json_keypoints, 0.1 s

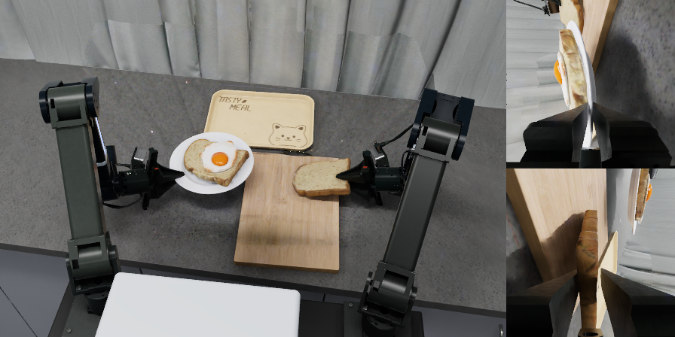R 397 -194 63, 21 91 -35, 9 34 94, 20. L 364 188 73, 52 -80 -30, -18 24 -95, 5. Camera -422 -67 1015, 66 7 -75, 10 -100 0
{"right": {"points": [371.0, -303.8, 105.4, 394.7, -201.1, 44.6, 398.5, -187.6, 82.0]}, "left": {"points": [301.6, 284.7, 108.9, 361.5, 191.4, 61.5, 366.0, 185.6, 85.1]}}

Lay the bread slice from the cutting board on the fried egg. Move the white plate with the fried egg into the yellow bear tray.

{"right": {"points": [371.3, -303.8, 105.6, 395.0, -201.0, 45.1, 398.7, -187.7, 81.8]}, "left": {"points": [302.3, 285.5, 110.9, 362.2, 190.9, 66.7, 365.7, 186.3, 85.8]}}
